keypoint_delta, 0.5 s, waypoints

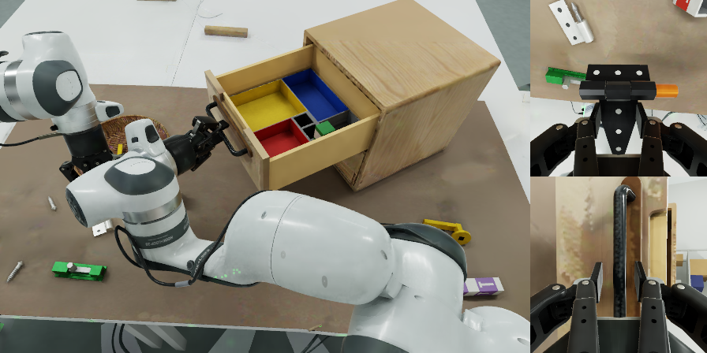R -99 589 534, 57 31 76, 30 -94 16, 34. L -358 680 423, 9 90 -42, 99 -2 16, 43. Camera 862, 0 82 57, 100 0 0

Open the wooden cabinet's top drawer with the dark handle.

R474473438496511492495522498 L537424525494507521515520559
